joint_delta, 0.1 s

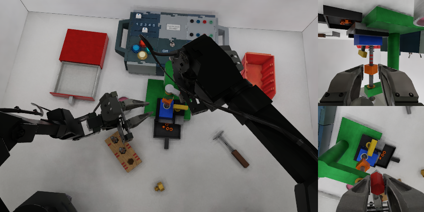R joints 36 18 -6 -2 78 105, 360 -39 232, 1 -2 -100, -92 -38 0, 18. L joints -12 31 49 54 -68 -8, 345 58 106, 43 -86 -27, 89 45 0, 26. Camera 154 16 774, 29 1 -96, 9 -100 1

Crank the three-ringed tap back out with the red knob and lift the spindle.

R564493522506481535482 L500500500500500500501
